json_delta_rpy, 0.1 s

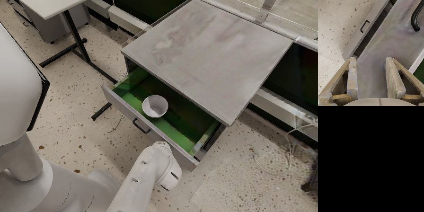R 365 -118 -145, 36 34 -87, 62 61 50, 47. Camera 199 -277 577, 36 38 -85, 72 -69 0

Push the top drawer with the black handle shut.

{"arm": {"position": {"x": 3.0, "y": -0.3, "z": -0.5}}}
